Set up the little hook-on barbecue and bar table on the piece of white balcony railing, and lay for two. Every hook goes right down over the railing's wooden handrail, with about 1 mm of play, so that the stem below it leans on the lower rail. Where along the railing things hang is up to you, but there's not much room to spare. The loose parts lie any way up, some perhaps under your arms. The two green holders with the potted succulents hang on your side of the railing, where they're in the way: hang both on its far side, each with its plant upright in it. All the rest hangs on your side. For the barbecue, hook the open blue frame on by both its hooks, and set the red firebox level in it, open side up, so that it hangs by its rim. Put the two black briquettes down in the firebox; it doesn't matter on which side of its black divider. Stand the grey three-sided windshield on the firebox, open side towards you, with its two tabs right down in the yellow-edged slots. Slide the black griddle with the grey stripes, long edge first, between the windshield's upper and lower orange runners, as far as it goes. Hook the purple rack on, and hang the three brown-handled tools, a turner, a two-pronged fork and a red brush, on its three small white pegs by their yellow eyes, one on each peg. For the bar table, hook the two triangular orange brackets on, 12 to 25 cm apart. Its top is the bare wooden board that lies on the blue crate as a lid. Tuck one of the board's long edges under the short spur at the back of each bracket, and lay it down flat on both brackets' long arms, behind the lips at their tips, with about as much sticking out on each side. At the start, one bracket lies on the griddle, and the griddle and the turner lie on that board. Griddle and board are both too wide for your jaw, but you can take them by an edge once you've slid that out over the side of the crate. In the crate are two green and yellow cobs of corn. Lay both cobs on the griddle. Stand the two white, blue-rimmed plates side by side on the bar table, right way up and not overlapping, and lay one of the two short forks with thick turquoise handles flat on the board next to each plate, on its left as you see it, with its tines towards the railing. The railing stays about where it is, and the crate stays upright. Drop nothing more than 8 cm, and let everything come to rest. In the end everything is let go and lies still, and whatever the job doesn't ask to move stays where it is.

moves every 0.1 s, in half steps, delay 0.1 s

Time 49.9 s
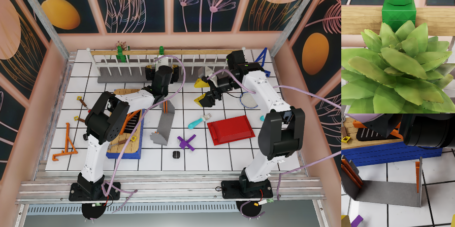C561 R527687373413549500506512599074 L492705426499529596600499501092

hold
L503500499500500500460
L501500498500500500460
L501500498500500500472
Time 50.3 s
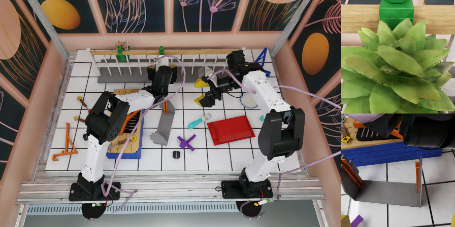C561 R527687373413549500506512599074 L492705426499529596600499501074

L501500498500500500486
L501500498500500500486
L501500498500500500486
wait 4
L500478500505500496490
L501456498509500491490
L499442497513500489490
L500428496516500488490
L498420495518500487490
L498410495520500484490
L496398495523500483490
L496386495527500480490
L498384495527500480490
L498382495527500478490
L498382495527500478490
L497382496527500478490
L498384495527500478490
L497384496527500478490
L498382495529500479490
L497382496529500479490
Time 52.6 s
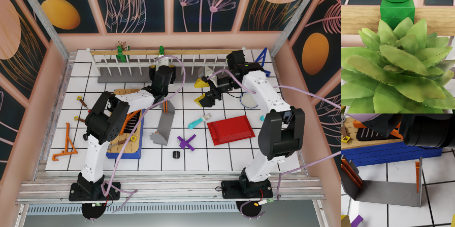C561 R527687373413549500506512599074 L492705426500529596600499501060

L497386496527498480490
L496402495523498483490
L496446495512498490490
L496496500
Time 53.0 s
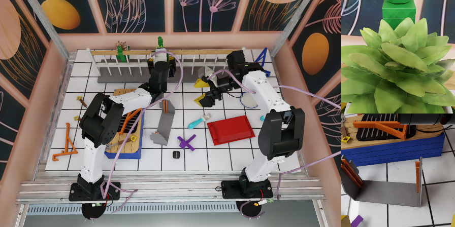C561 R527687373413549500506512599074 L493689425502516599599490499060

L497516501
L497516501
L497516501
R495480497503498499461 L501520494488498510490
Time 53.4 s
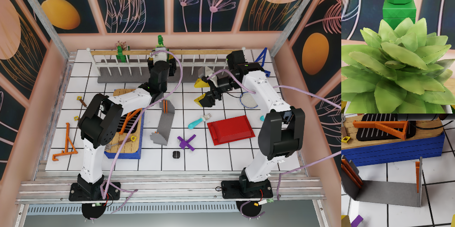C561 R527687373413549500506512599074 L493688425503515599599489499060

R491458495505496498461 L504524484481500515490
R482436491508494498480 L512524470473506522490
R477416488511492497500 L517522455466516525490
R468410476515490497500 L518506441469526524490
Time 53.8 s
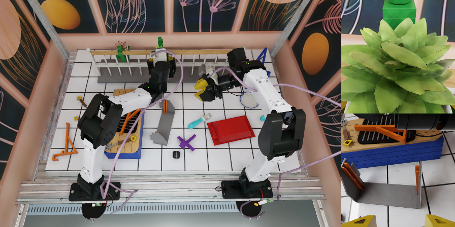C561 R526682373413549500506511599036 L493690424502520598600492500060

R463410467515488497500 L514498435473536522490
R473430470514492496500 L509508446476532519490
R478438473513494498500 L506516446482540517490
R480448473513494498500 L505520444487548516490
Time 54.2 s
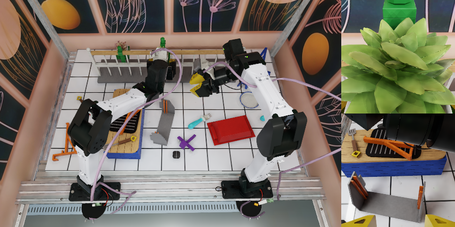C561 R521672371413550497500505600036 L494684417512525596599495489060

R485454476512496499500 L506526429487558516490
R490456481513498500500 L507512427492560511490
R496462486512500499500 L515500426495564509490
R498462487512500499500 L521498427499568506490
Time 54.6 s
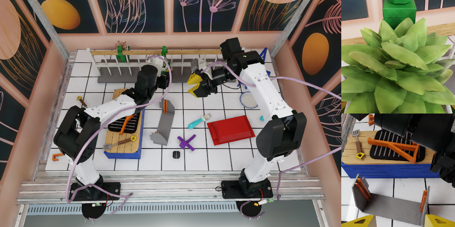C561 R519671369414550496498505600036 L493687407531532590595498467060

R496460486512500499500 L519504431497568505490
R496460486512500502500 L515512433495568504490
R498462487511500501500 L514516432495568504490
R498472490508500502500 L514518428494570503490
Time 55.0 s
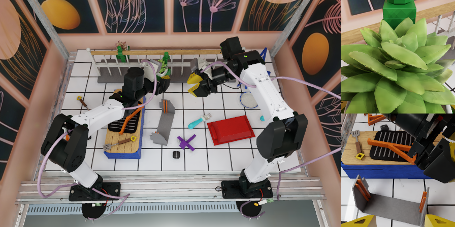C561 R519669368414551497498503600036 L493686399554532578583498444060

R499488497 L514518423492570502490
R499504502 L514518419492570502490
R498508504 L511522413490570502490
R498508504 L509524407490570502490
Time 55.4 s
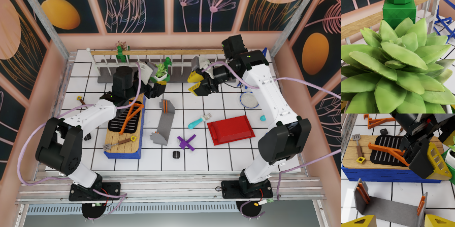C561 R519665367414550499498499600036 L493685392573529562565498424060

R499508502 L509524407491570500490
R499508502 L509522407491570500490
R498508504 L513524412491568500490
R499508502 L516524420491568500490
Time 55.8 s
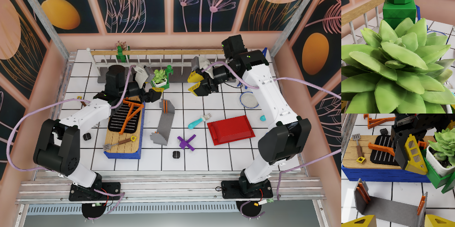C561 R519665367414550499498499600036 L493685384587527541542500409060

R501508503 L524526425488558501490
R501508503 L526528435486550501490
R499506502 L525538441482540504490
R499506502 L521544448479534505490
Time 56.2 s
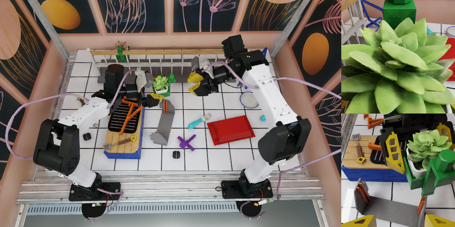C561 R519665367414550499498499600036 L495684377594526522522504403060

R499506502 L522542451478530504490
R501506503 L522538455478526504490
R499506502 L519536460478524504490
R499506502 L518532462482524504490
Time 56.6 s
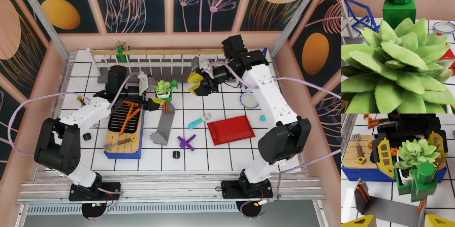C561 R519665367414550499498499600036 L497686373595527515515504401060

R499506502 L520530463485524503490
R499504502 L521526466487522502490
L516524470486520501490
L511524474483518502490
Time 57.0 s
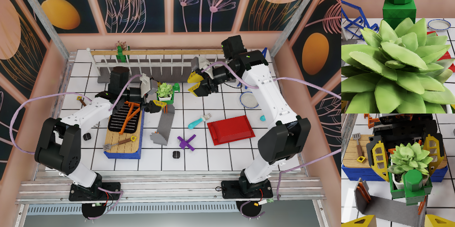C561 R519666367414551498498500600036 L498687371595528512511506401060

L508524477481516501490
L508524477481516501490
L508524477478516502490
L507524479480512503490
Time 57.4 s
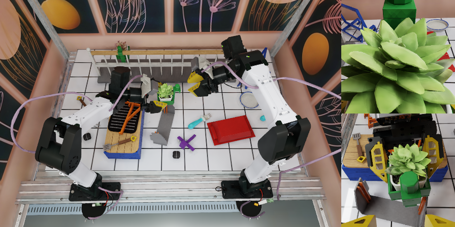C561 R519666367414551498498500600036 L499687370596528511509508401060

L504518480483510502490
L501514482486506501490
L499510488487504502490
L498508495492500502490
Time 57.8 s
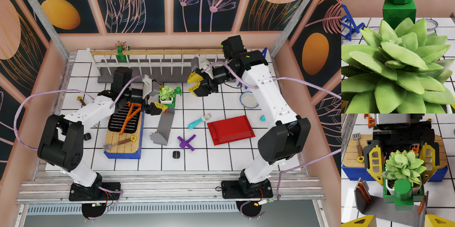C561 R519666367414551498498500600036 L500689368596528503503502400060

L499504497
hold
hold
hold
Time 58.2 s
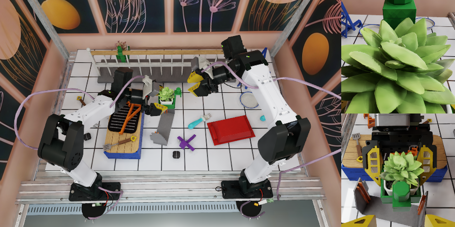C561 R519666367414551498498500600036 L500690367596529502503499400060

hold
R483512511
R469524520500502500500
R469524520
R469522515
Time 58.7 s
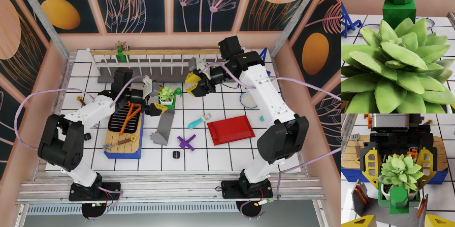C561 R516668368414550497497500600036 L500690367596529502502499400060

R473514513503506499500
R472512510
R476508507
R484502509504506500500
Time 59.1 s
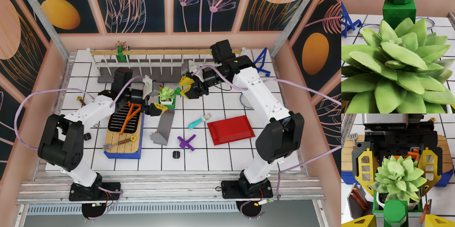C561 R512672368414550496497502600036 L500690367596529502503499400060

R488498505504504502500
R488494501
R488490493502502501500
R487488491503500499500
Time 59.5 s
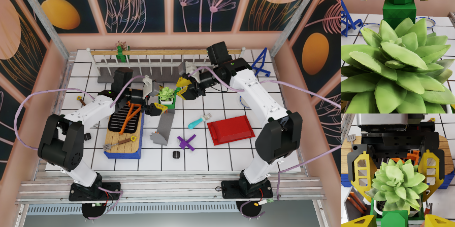C561 R509674369414550497497502600036 L500690367596529503503499400060

R493488492
R497488496
R502488501
R504486502
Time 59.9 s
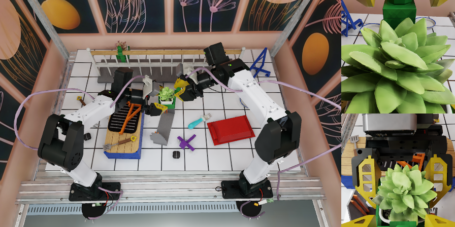C561 R507675367414550495496503600036 L500690367596529503503499400060

R502486501
R502486501
R502486501
R503486499
R501484498
R501484498
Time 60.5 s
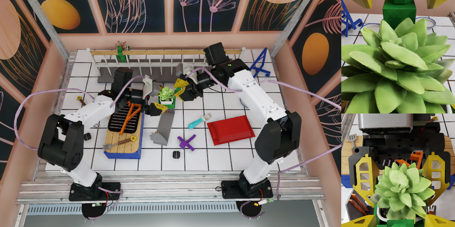C561 R507675368414551496497503600036 L500690367596529503503499400060

R501486498
R501488498
R500492500
R500496500
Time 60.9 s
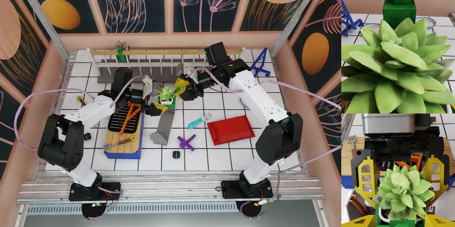C561 R508674367414551497498502600036 L500690367596529503503499400060

hold
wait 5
R499498502500500500470
R499498502500500500470
R499498502500500500487
